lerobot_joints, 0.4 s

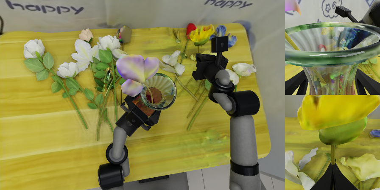R joints 3 -13 -3 -101 -15 52 -5, 603 -115 101, 77 6 -64, 5 -100 -3, 0. L joints 27 11 4 -119 4 1 -54, 474 76 158, 64 -77 0, -77 -64 -1, 64. Camera 409 187 658, 14 -15 -98, -13 -98 13
{"right_j1.pos": 3.4, "right_j2.pos": -13.4, "right_j3.pos": -3.5, "right_j4.pos": -101.1, "right_j5.pos": -15.5, "right_j6.pos": 52.1, "right_j7.pos": -5.1, "right_grip.pos": 0, "left_j1.pos": 26.6, "left_j2.pos": 10.6, "left_j3.pos": 4.0, "left_j4.pos": -119.2, "left_j5.pos": 4.0, "left_j6.pos": 0.8, "left_j7.pos": -54.1, "left_grip.pos": 71}

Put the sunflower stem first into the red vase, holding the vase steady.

{"right_j1.pos": 6.2, "right_j2.pos": -7.3, "right_j3.pos": -7.9, "right_j4.pos": -113.2, "right_j5.pos": -11.5, "right_j6.pos": 47.8, "right_j7.pos": -14.1, "right_grip.pos": 0, "left_j1.pos": 26.6, "left_j2.pos": 10.6, "left_j3.pos": 4.0, "left_j4.pos": -119.2, "left_j5.pos": 4.0, "left_j6.pos": 0.8, "left_j7.pos": -54.1, "left_grip.pos": 64}
